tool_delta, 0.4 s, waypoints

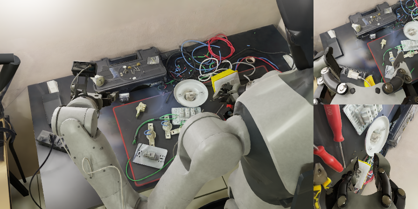R 233 1027 741, -64 69 33, -61 -72 32, 33. L -194 840 629, 4 57 82, 100 2 -7, 121. Camera 1119, 0 82 57, 100 0 0

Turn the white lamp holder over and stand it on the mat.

R498499518500500500499 L501500500500501500500
